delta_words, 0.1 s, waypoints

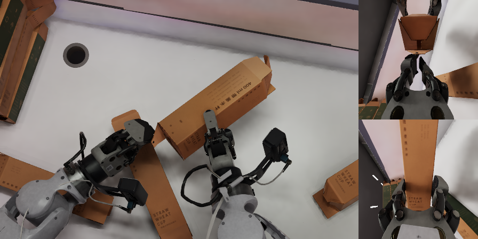R 64 1095 214, -18 37 91, 25 91 -32, 67. L -61 1123 205, 80 0 60, 24 92 -32, 0. Camera 1293, 0 98 20, 100 0 0

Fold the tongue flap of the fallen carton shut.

R left 1 tipaway 0 close 5 L right 17 up 10 near 18 ccw 1
